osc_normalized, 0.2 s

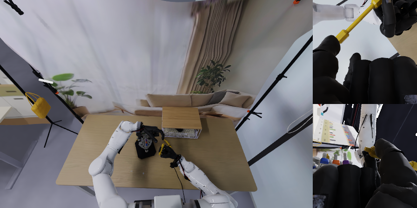R 365 -3 279, -33 68 66, -89 -45 2, 13, tips 6 -133 204, 13 -148 193, -20 -127 106, -7 -125 94, 13 -116 90. L 418 6 380, -89 -45 -3, 44 -88 -19, 34, tips -20 131 208, -2 171 203, -19 130 105, -5 128 94, 12 123 87. Camera -52 61 1270, 67 -4 -74, -5 -100 1

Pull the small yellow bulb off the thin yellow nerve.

[0.000, 0.000, 0.000, 0.000, 0.000, 0.000, 1.00, 0.000, 0.000, 0.000, 0.000, 0.000, 0.000, 0.000, 0.000, 0.000, 0.000, 0.000, 0.000, 0.000, 0.000, 0.000, -0.009, -0.004, -0.002, 0.003, -0.001, -0.004, 0.30, 0.000, 0.000, 0.000, 0.000, 0.000, 0.000, 0.000, 0.000, 0.000, 0.000, 0.000, 0.000, 0.000, 0.000, 0.000]
